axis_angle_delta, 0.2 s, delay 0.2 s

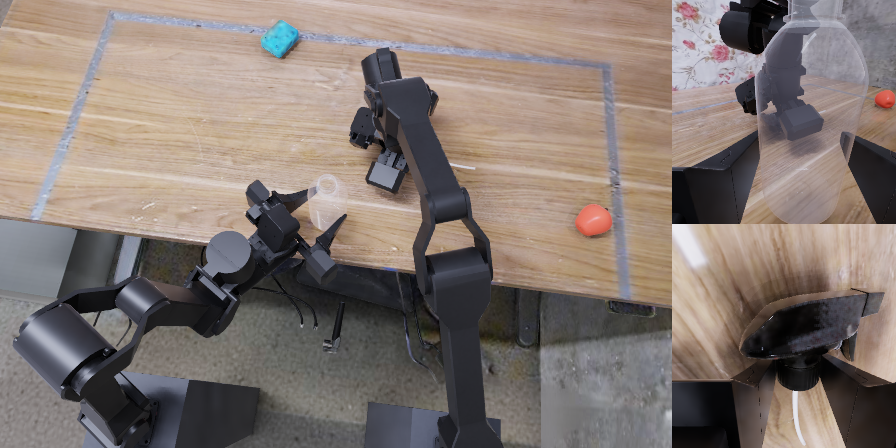R 516 -139 19, 25 -26 -93, 91 -28 31, 28. L 353 -7 108, 75 -66 -6, -66 -75 0, 55. Camera 71 -43 812, 34 2 -94, 12 -99 2

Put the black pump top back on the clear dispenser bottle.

right position: -0.3 0.0 1.3; rotation: 0.37 -0.93 -0.01 0.8; gripper: 0.0
left position: 0.0 0.0 0.0; rotation: -0.53 -0.83 -0.15 0.1; gripper: 1.5
